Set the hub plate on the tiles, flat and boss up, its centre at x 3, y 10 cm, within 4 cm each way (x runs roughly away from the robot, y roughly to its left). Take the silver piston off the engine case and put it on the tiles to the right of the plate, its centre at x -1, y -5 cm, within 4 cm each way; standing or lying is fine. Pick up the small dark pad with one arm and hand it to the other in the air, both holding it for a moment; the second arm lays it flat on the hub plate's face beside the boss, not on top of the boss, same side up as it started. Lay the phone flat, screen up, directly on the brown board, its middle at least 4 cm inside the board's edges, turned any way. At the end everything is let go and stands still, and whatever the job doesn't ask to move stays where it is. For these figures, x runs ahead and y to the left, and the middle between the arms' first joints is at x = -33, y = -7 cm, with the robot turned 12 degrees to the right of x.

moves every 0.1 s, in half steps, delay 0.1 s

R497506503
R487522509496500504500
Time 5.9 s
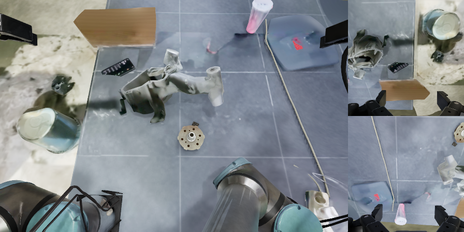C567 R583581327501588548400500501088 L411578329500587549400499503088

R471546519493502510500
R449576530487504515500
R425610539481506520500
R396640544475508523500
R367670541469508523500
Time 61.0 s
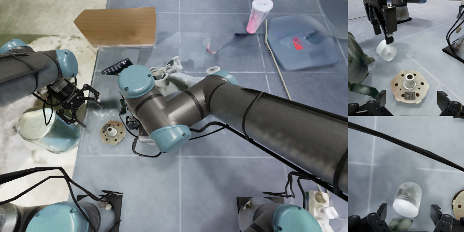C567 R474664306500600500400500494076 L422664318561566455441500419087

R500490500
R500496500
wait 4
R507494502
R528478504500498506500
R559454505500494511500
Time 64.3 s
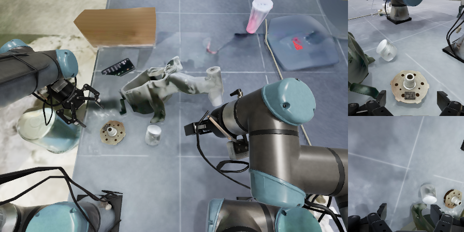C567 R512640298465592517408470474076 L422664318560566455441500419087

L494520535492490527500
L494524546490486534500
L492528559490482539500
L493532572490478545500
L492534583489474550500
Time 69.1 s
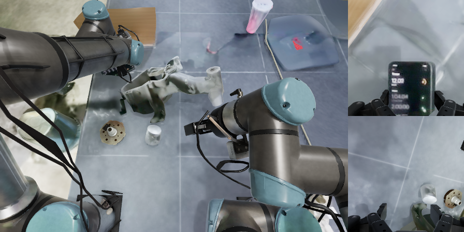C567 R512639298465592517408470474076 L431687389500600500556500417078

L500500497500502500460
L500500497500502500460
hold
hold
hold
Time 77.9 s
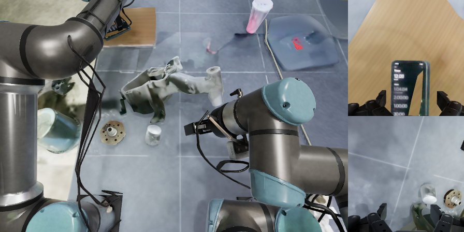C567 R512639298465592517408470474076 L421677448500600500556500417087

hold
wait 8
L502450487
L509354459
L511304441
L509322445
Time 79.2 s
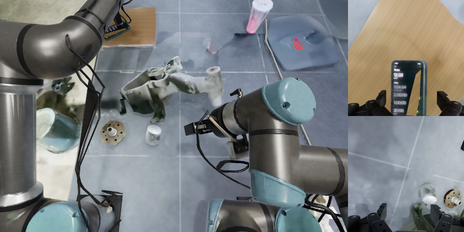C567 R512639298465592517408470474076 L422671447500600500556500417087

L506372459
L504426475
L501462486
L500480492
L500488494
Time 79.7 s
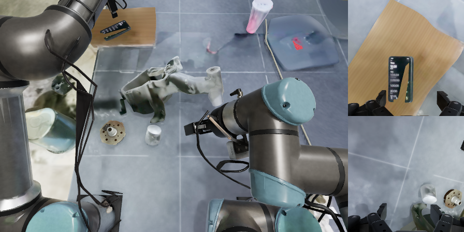C567 R512639298465592517408470474076 L423653442500600500556500417087

L500492497
hold
hold
hold
hold
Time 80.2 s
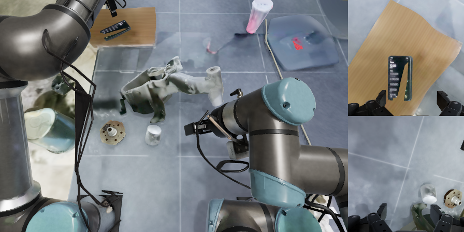C567 R512639298465592517408470474076 L423652441500600500556500417087

hold
hold
hold
hold
hold
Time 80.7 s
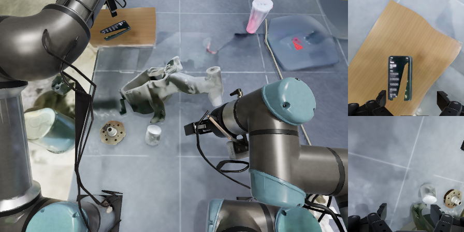C567 R512639298465592517408470474076 L423651441500600500556500417087

L500504500
L500504500
hold
hold
hold
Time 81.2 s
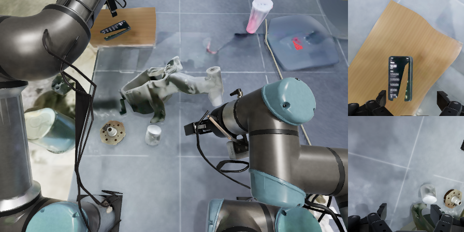C567 R512639298465592517408470474076 L423652441500600500556500417087

hold
hold
hold
hold
hold
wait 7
done
